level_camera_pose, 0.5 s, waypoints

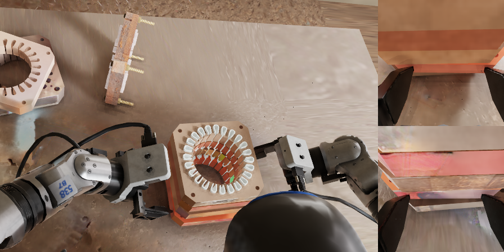R 288 665 279, -82 54 -15, -17 2 98, 72. L 139 662 249, 83 54 14, 17 0 -99, 73. Camera 706, 23 85 47, 96 -26 0
R572666320418554485483502598072 L535665312583554514517500401073

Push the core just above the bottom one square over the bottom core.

R572666321418554480477501597073 L538663312584550518520502402073
